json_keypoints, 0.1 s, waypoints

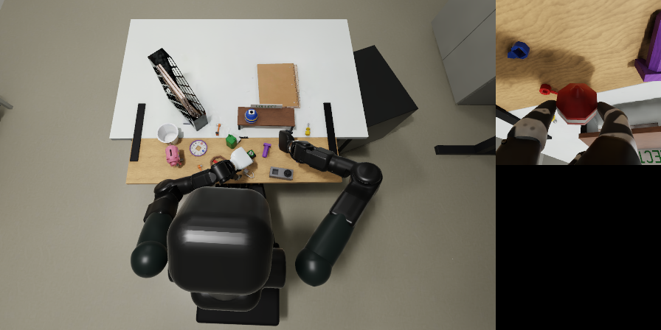R 498 -209 64, 46 -21 -87, 34 94 -4, 42, tips 9 41 211, 15 95 203, -3 55 138, -25 64 135, -47 75 135. L 381 -21 42, -10 -23 -97, 82 -57 5, 55, tips 5 37 184, 15 142 186, 25 88 133, 47 96 126, 69 107 120. Camera 31 -35 1120, 32 0 -95, 4 -100 1
{"right": {"points": [442.9, -184.0, 167.6, 487.2, -237.5, 65.0, 508.4, -179.7, 62.5], "thumb": [9.1, 40.8, 210.9], "index": [14.5, 95.3, 203.3], "middle": [-2.5, 54.6, 137.7], "ring": [-25.3, 63.6, 135.3], "little": [-47.3, 75.0, 135.5]}, "left": {"points": [392.9, 6.6, 157.9, 411.2, -42.5, 43.7, 350.1, 0.3, 39.9], "thumb": [5.1, 37.0, 183.5], "index": [15.1, 141.9, 185.7], "middle": [25.2, 88.3, 133.3], "ring": [47.0, 95.6, 126.1], "little": [68.8, 106.5, 120.3]}}

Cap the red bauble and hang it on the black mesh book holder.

{"right": {"points": [442.8, -183.8, 168.0, 494.8, -217.8, 64.8, 501.7, -199.0, 64.0], "thumb": [9.3, 40.0, 210.9], "index": [14.5, 95.2, 203.3]}, "left": {"points": [390.5, 3.2, 141.6, 406.4, -45.8, 27.3, 347.2, -4.7, 24.2], "thumb": [5.1, 36.9, 183.5]}}
